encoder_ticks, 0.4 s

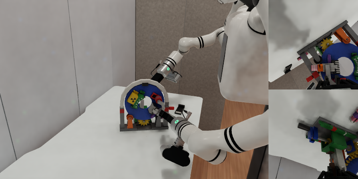R joints 15 87 63 84 92 -37 301, 396 -132 118, 47 63 -61, -80 60 0, 12. L joints 11 -105 -48 -70 -152 44 -183, 253 26 121, 51 -84 -21, 78 35 51, 20. Camera 117 763 515, 32 -88 -37, -94 -34 0
2215,3041,2767,3000,3094,1628,5478,12,2172,859,1503,1247,319,2550,-34,20

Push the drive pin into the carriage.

2210,3058,2769,2976,3107,1631,5446,0,2172,859,1503,1247,319,2550,-34,19
